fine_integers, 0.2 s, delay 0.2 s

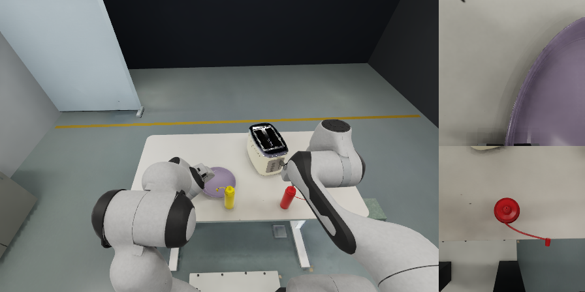R 328 -246 313, 1 -3 -100, 0 -100 3, 78. L 475 174 38, 16 -32 -93, 47 -81 36, 6. Camera -83 61 961, 68 2 -74, 0 -100 -2
32787,-24557,31253,31097,76,166,7800,47540,17392,3819,26868,7123,1062,590

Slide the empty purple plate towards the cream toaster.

32785,-24558,31250,31097,75,165,7800,48800,16608,2858,26845,7323,1223,0
